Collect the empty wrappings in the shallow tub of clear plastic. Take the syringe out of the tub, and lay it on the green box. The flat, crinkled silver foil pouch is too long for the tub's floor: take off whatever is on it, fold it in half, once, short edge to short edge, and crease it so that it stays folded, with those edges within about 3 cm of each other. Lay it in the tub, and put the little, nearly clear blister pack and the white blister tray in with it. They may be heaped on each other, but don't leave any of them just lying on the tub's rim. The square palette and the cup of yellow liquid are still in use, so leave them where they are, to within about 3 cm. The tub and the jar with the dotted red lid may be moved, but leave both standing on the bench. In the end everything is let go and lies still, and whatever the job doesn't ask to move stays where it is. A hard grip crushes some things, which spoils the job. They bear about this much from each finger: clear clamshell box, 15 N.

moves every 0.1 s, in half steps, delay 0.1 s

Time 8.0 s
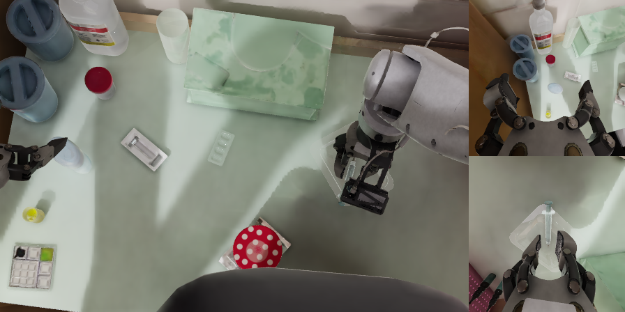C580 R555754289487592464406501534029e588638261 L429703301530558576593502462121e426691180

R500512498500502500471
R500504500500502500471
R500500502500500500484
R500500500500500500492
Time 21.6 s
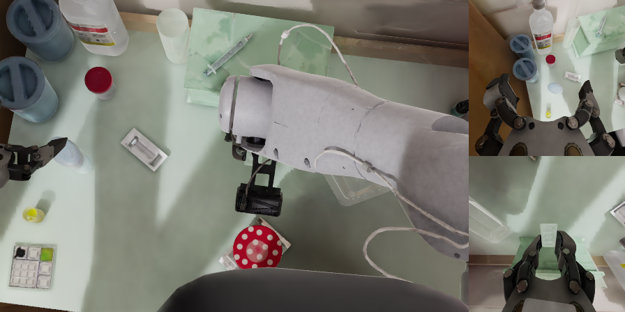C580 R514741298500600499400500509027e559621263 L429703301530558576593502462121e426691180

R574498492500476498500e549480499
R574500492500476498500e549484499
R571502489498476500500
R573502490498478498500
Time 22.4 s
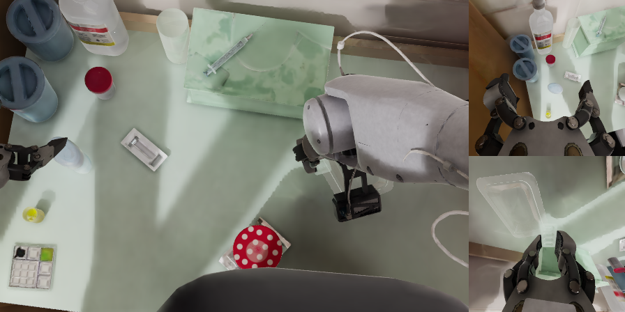C580 R541742294500600499405500470027e574614262 L429703301530558576593502462121e426691180

R566528496500476498500
R560530495500480498500
R550542493498490500500
R540552495498496500500
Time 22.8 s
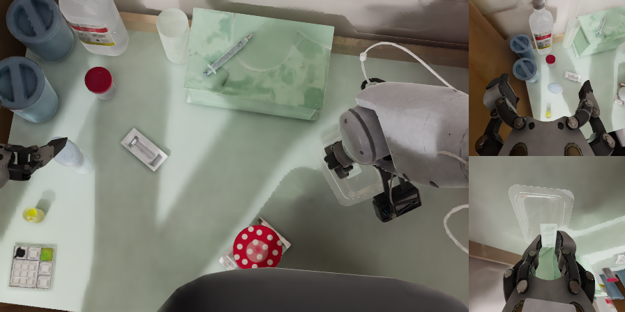C580 R553748294501600499410501456027e577615262 L429703301530558576593502462121e426691180

R526540495
R509526496
R502522500
R502520500
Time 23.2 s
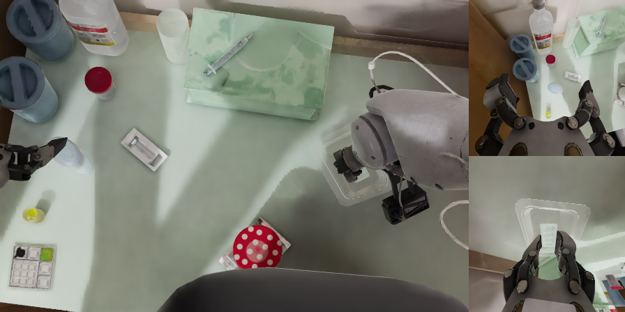C580 R557754293501600499411500455027e578621263 L429703301530558576593502462121e426691180

R500516498
R500508500500498500514
R500504500500498500510e508506499
R500502502500500500506
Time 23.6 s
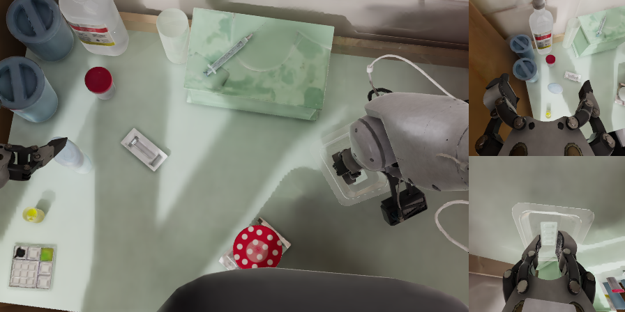C580 R557757293501600499411500454033e578623263 L429703301530558576593502462121e426691180

hold
hold
hold
R502488500
R502476500
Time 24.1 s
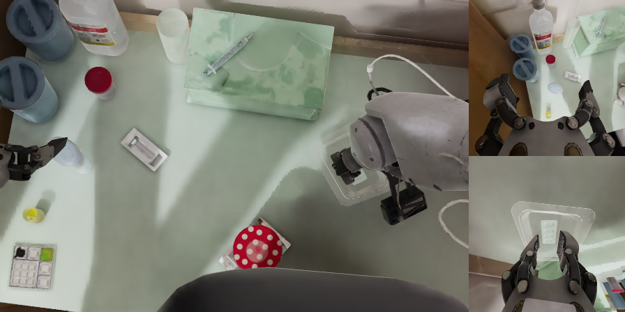C580 R557757293501600499411500455036e579623263 L429703301530558576593502462121e426691180

R500458502
R500446502
R500464502
R500486502
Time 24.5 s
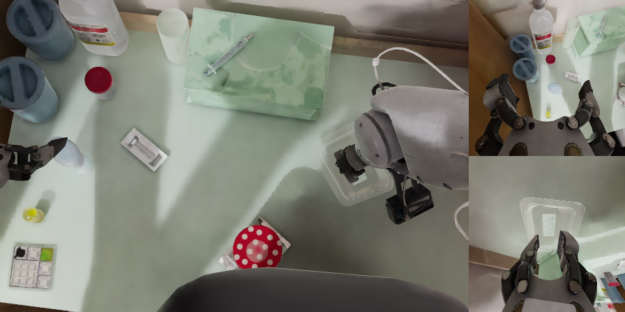C580 R557749293501600498411500455036e580617262 L429703301530558576593502462121e426691180

hold
hold
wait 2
R472486503502496500500
R446472504504492501500
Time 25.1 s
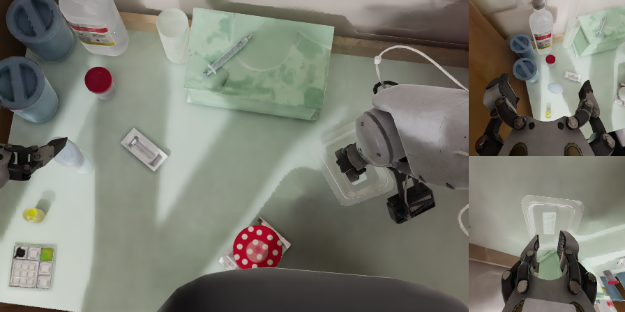C580 R557748293501600499411500455036e580615261 L429703301530558576593502462121e426691180

R430464505507490503500
R432466507507490503506
R430470507505490505506
R430472505505490503500
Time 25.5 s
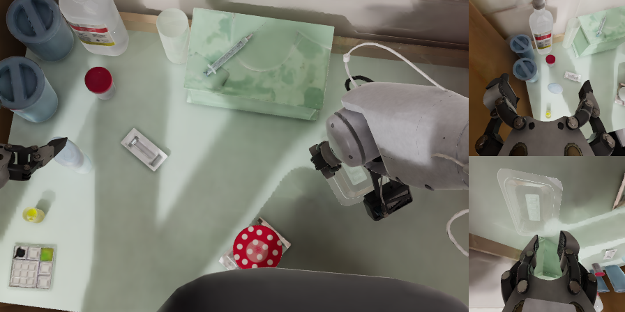C580 R544742294499600503414500450040e575612261 L429703301530558576593502462121e426691180

R429478503505490503500
R425484504505490503500
R428488505507492503500
R426492508507490503505
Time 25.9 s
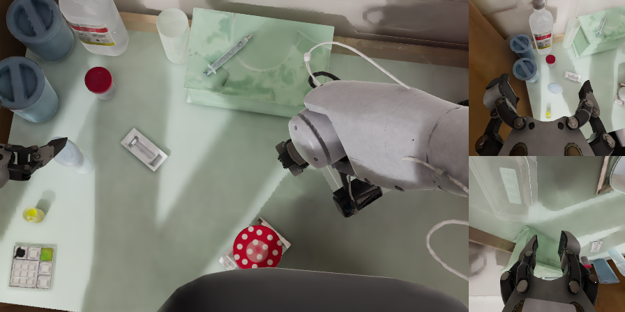C580 R530737295496600506417500445042e569610261 L429703301530558576593502462121e426691180

R423498504505490503505
R423500504505490503500e475524507
R423500504503490506500e477526506
R421500503503492506500
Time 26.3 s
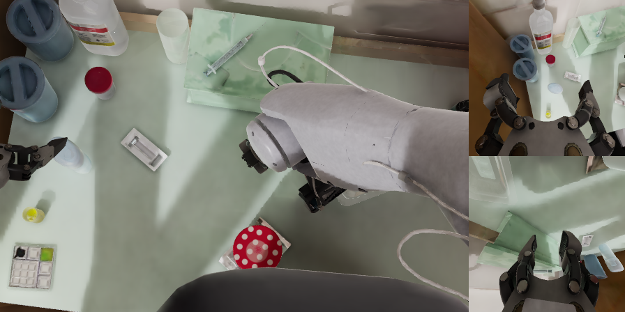C580 R515736297494599510420501439046e563613262 L429703301530558576593502462121e426691180

R423500504505492503500
R421502503505490505506
R421504505505490505506e476538504
R423506504505490503500e478544504
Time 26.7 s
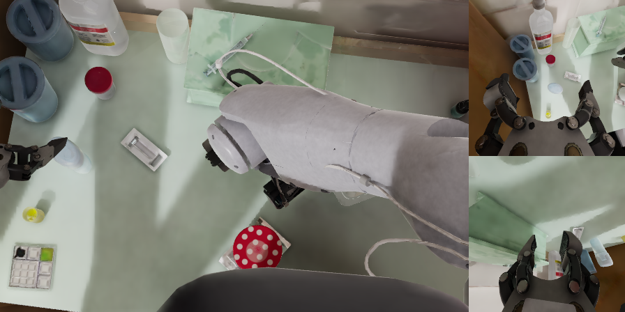C580 R501736298490599513424501435050e556617262 L429703301530558576593502462121e426691180

R423512500503492506500
R423518500503492506500
R427520499503490506500
R427524499503490504500e469560496
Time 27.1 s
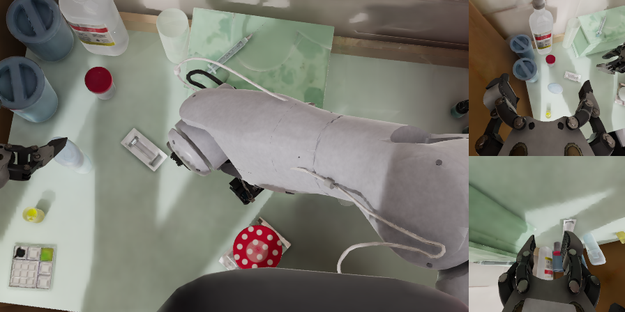C580 R486738299486598515428500431052e550625262 L429703301530558576593502462121e426691180

R431530501505492503500e470568493
R432532496501494508500
R456522494501494504500
R467518498
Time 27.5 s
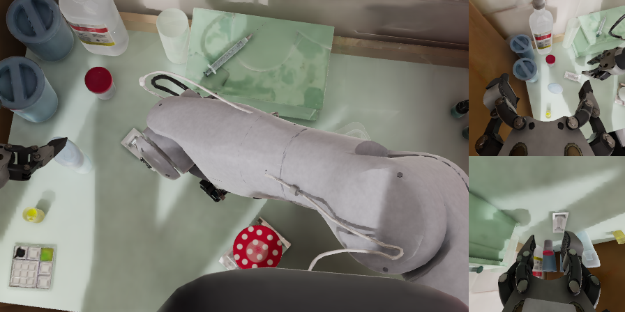C580 R474743300482597517432500427052e544636260 L429703301530558576593502462121e426691180

R467518500502496502500e486546490
R465518498502494502500e492548491
R470518493
R477514498499498504500
